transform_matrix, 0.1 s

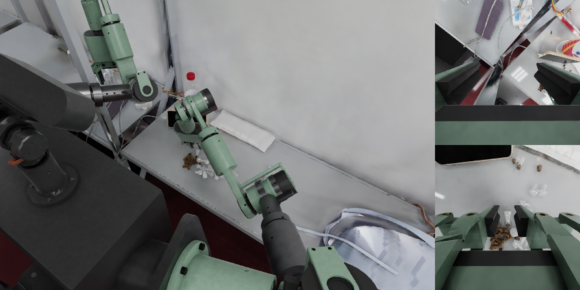R 453 146 50, 36 16 -92, 40 -92 -1, 24. L 407 459 240, 0 0 -100, 66 -75 0, 75. Camera -109 -328 953, 52 35 -78, 56 -83 0
right matrix: 0.842 0.403 0.359 0.453 0.368 -0.915 0.164 0.146 0.394 -0.006 -0.919 0.050; gripper: 0.024
left matrix: 0.747 0.665 -0.003 0.407 0.665 -0.747 0.000 0.459 -0.002 -0.002 -1.000 0.240; gripper: 0.075

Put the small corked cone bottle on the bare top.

right matrix: 0.841 0.404 0.360 0.454 0.370 -0.915 0.163 0.146 0.395 -0.004 -0.919 0.044
left matrix: 0.747 0.665 -0.001 0.407 0.665 -0.747 0.001 0.459 0.000 -0.001 -1.000 0.240
